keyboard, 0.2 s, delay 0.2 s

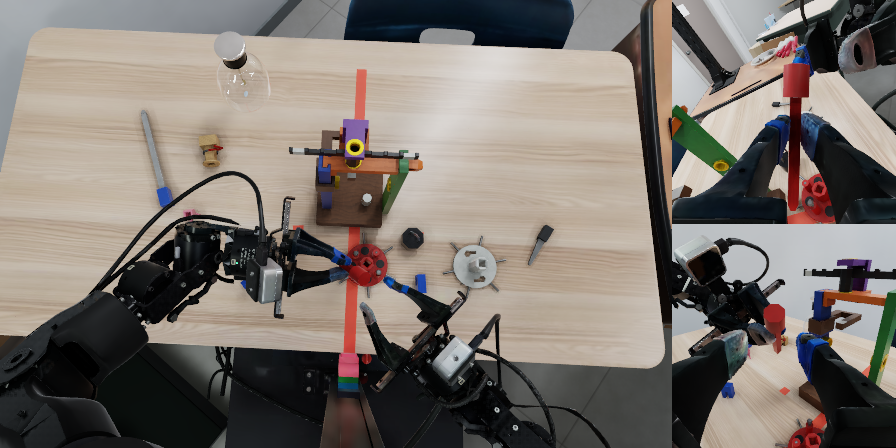R 53 550 30, -68 -20 71, 71 5 70, 36. L 14 565 67, 99 4 -11, -12 46 -88, 8. Camera 762, 0 98 22, 100 0 0

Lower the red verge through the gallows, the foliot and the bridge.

R> a5 r2 w5 L> a1 x8
